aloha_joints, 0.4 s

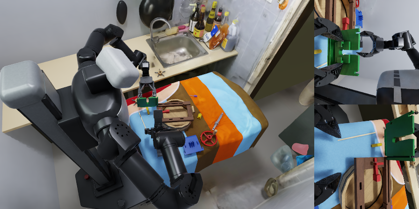R joints -62 -64 90 -144 -71 46 -16, 251 -39 79, 19 55 -81, 94 -35 -2, 92. L joints 97 115 46 -92 57 -46 -58, 263 139 140, -32 -91 -26, -94 33 0, 60. Camera 32 -555 1146, 23 53 -82, 92 -40 0
[1.686, 2.000, 0.802, -1.603, 0.997, -0.806, -1.004, 0.65, -1.078, -1.112, 1.572, -2.507, -1.243, 0.802, -0.279, 1.00]

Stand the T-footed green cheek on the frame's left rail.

[1.687, 2.019, 0.808, -1.586, 1.013, -0.805, -1.013, 0.21, -1.078, -1.112, 1.572, -2.507, -1.243, 0.802, -0.279, 1.00]
